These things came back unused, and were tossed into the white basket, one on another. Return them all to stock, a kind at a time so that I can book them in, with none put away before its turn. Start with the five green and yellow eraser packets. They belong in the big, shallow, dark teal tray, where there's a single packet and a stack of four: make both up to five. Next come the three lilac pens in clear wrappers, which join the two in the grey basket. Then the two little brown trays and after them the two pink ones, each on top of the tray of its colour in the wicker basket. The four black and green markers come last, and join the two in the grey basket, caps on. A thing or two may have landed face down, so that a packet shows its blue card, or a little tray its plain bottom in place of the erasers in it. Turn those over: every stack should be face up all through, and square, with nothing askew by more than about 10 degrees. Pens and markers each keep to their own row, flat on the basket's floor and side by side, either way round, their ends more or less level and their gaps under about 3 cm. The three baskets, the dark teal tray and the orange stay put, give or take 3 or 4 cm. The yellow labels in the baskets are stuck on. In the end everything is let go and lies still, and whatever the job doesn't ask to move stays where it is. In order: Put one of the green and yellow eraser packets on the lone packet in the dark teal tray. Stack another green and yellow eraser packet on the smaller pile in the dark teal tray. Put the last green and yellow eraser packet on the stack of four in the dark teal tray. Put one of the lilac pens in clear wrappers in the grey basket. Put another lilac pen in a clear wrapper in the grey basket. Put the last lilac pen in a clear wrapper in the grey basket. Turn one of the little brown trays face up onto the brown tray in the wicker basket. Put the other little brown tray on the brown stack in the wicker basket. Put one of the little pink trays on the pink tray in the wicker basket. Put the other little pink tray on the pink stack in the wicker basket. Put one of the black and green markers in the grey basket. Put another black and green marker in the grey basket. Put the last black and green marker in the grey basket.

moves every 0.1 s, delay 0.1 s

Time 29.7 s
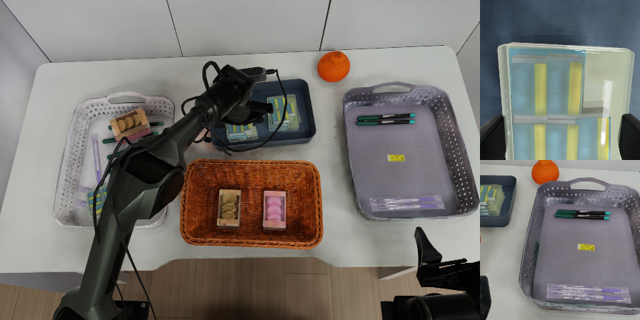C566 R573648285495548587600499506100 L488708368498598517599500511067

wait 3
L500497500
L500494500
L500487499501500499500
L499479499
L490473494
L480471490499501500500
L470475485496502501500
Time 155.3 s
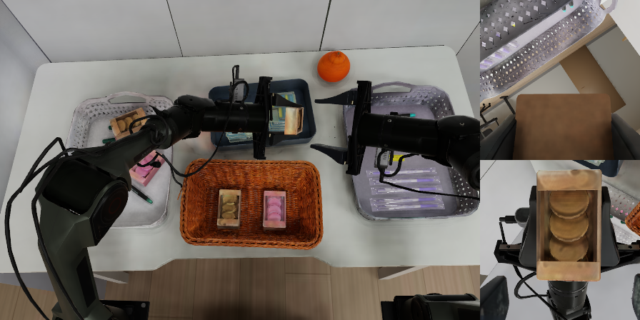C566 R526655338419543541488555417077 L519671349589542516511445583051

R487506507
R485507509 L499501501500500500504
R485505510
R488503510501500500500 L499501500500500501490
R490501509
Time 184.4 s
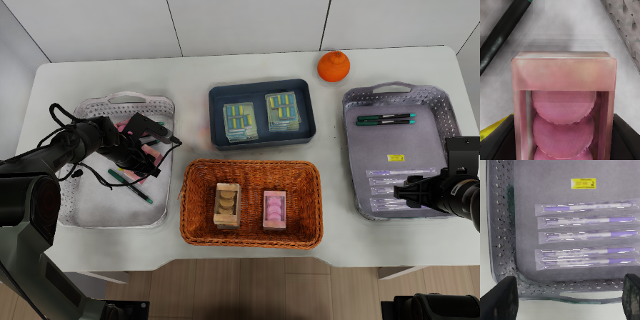C566 R576669310500589546600502496064 L429707341509599514584500446051

L500492505
L500492505
L500492505
L500493504
L500496502
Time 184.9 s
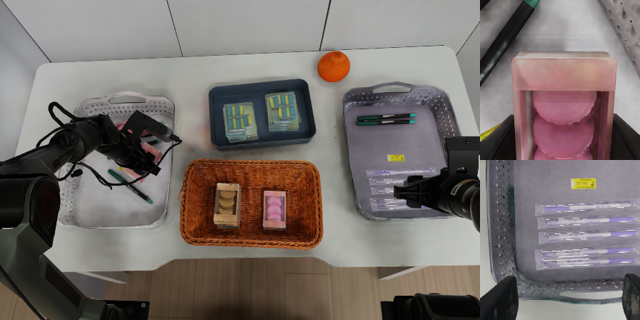C566 R576669310500589546600502496064 L429705342509598515584501446051

hold
hold
hold
hold
hold
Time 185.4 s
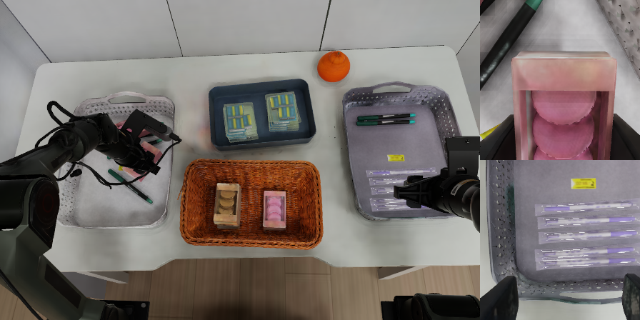C566 R576669310500589546600502496064 L429705342509598515584501446051

L503493500501498500490
L506485499503496499490
L513468495506492498504
L518456491508490497500
L525448487509487496500
L529445485509486495500
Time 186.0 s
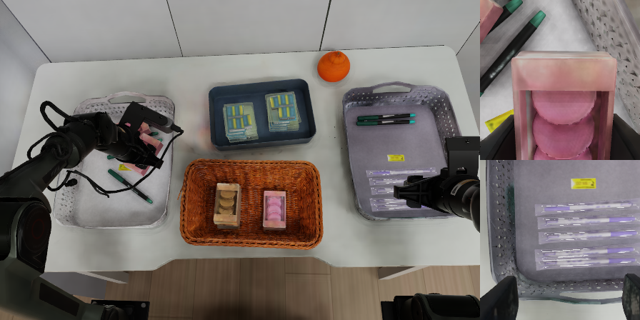C566 R576669310500589546600502496064 L432695342509597523588503452050

L537454481506488493500
L544463478504490492500
L545479477500493493500
L543491478497495495500
L540498480496497496500
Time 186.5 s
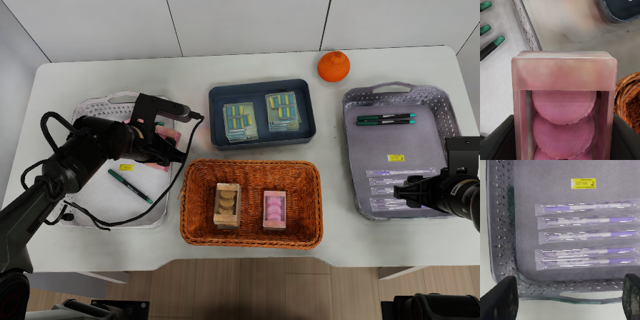C566 R576669310500589546600502496064 L450674335513593535594499467050

L526500487497498498500
L527499489498499498500
L532499489498499498500
L539500486497499498500
L529502490497499498500
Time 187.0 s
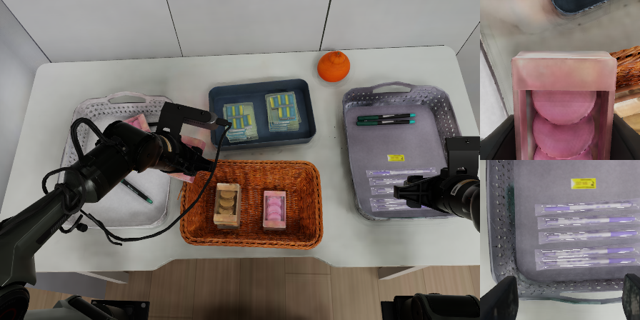C566 R576669310500589546600502496064 L462673329516594532595495468050

L529505489496499499500
L532505487496499499500
L539505485496499499500
L529505489497499500500
L529507489497498500500
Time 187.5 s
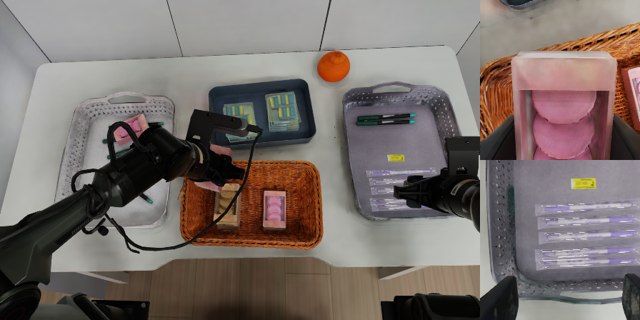C566 R576669310500589546600502496064 L478673323518594528595491469050

L532509488497497501500
L538510485496496500500
L528508489497497501500
L526515490496495502500
L527522490495493504500
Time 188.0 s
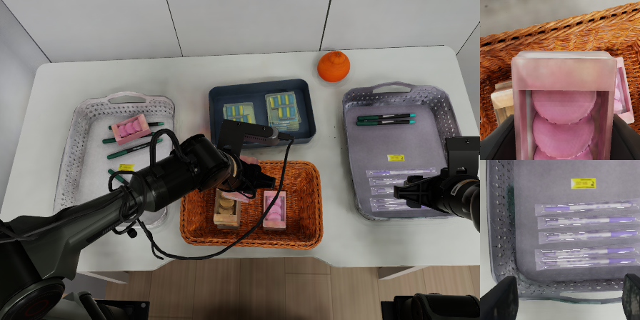C566 R576669310500589546600502496064 L491675318518595525596489473050

L531528488494492505500
L529534488495491506500
L525538489495490507500
L522539491495490507500
L514529494497493506500
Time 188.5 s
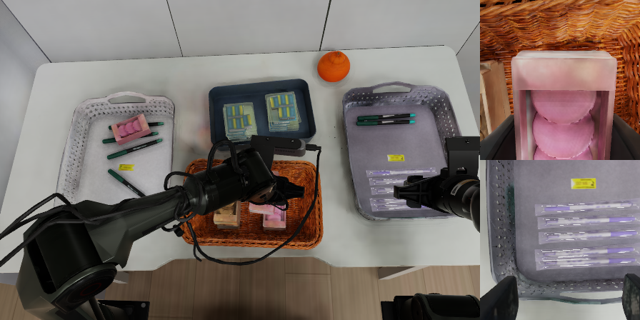C566 R576669310500589546600502496064 L502684314510597521598493484050

L509527496498494505500
L507526497499495504500
L506526497499496504500
L506524497499497503500
L505517499
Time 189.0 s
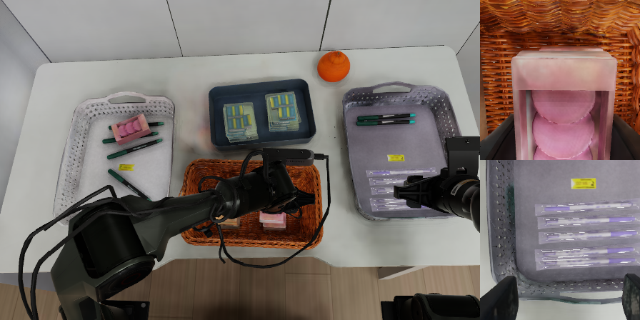C566 R576669310500589546600502496064 L506696312501598518600500494050

L504514501
L503514501
L503514501
L502515500
L500516499
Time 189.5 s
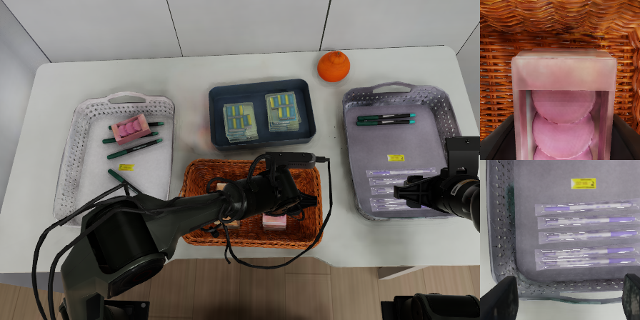C566 R576669310500589546600502496064 L508700312501598518600500495050

L499516499
L498516499
L498513499
L498510499
L498508499
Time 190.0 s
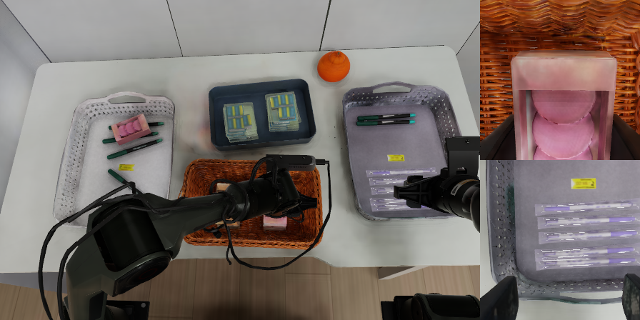C566 R576669310500589546600502496064 L508702312501598518600500495050

L498508499
L498508499
L498508499
L498507499
L499504499
hold
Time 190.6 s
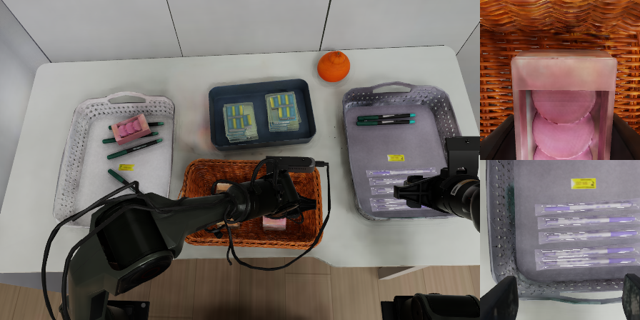C566 R576669310500589546600502496064 L507704312500598518600501495050

hold
L500501500500500500515
L500501500500500500515
L500501500500500500510
hold
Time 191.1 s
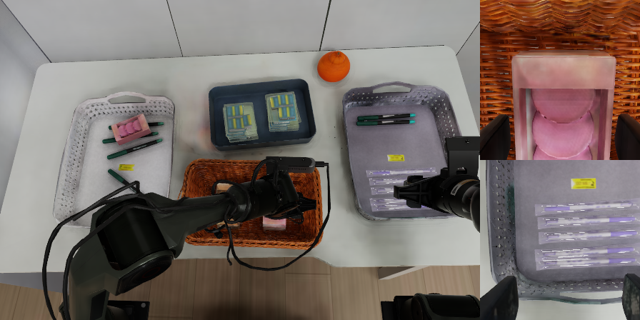C566 R576669310500589546600502496064 L508704312500598518600501495064

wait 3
L499496500
L499493500
L499485500
L498476501
L492463505500505499500
L488453509501509497500
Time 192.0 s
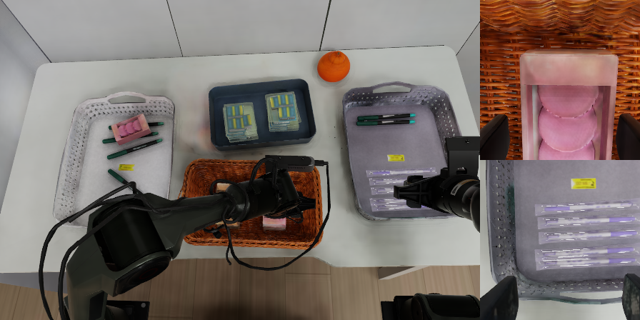C566 R576669310500589546600502496064 L507702312499598518600502494065

L477446516502515496500
L468444520502518496500
L457450524502520497500
L452456525502520498500
L454470524501517500500
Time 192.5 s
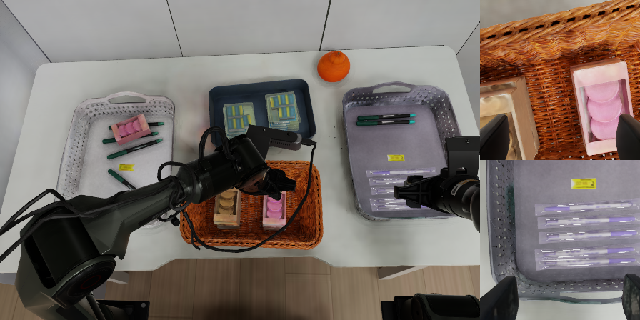C566 R576669310500589546600502496064 L496681320508598520596498473065

L458481522501514501500
L461488519500511502500
L473492512499508501500
L473493513499507501500
L471494515499507501500
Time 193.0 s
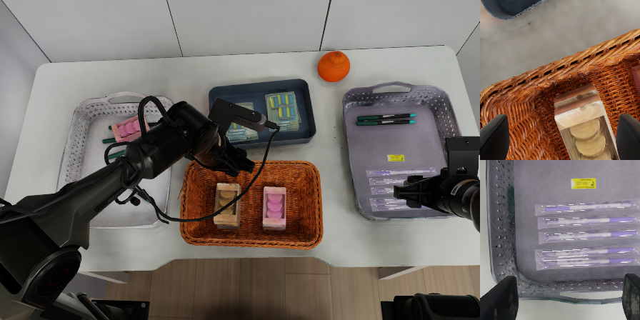C566 R576669310500589546600502496064 L479676329509598519591500458065

L465494519500507501500
L474493515500506500500
L474492516500506499500
L472492518500507499500
L467492521501508499500
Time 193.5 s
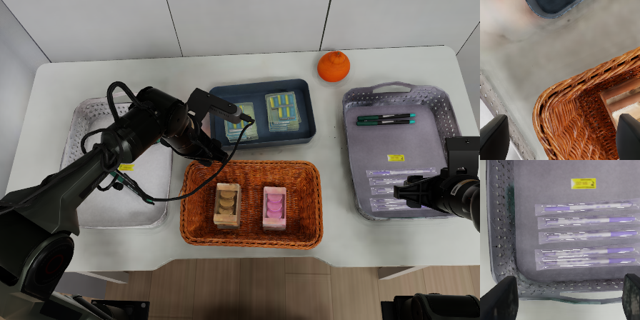C566 R576669310500589546600502496064 L467676335508598517587501451065

L475493516501506499500
L475495516501506500500
L473496518501507500500
L467497521501509499500
L474497516500507499500
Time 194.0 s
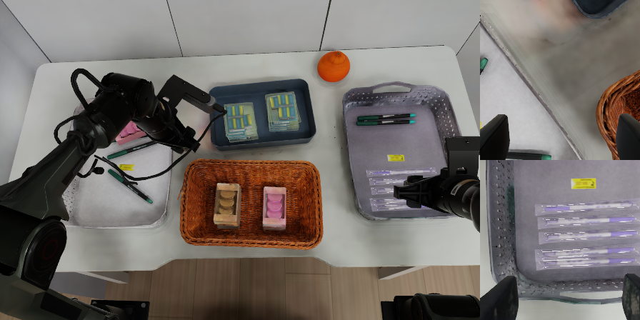C566 R576669310500589546600502496064 L454675343509598518582502443065

L475497516500508499500
L473497518501508499500
L468498521502510499500
L475498516501507499500
L476502516501509499500
